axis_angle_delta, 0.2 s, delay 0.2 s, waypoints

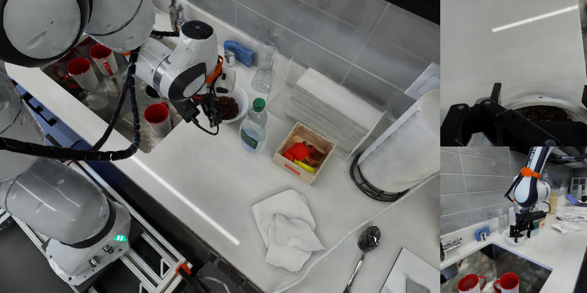R 431 25 38, 1 0 -100, 24 97 0, 88. Camera 82 -335 822, 34 29 -90, 66 -75 1

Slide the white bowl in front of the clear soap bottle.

position: 0.1 0.2 -0.1; rotation: 0.05 0.60 -0.80 1.0; gripper: 8.7
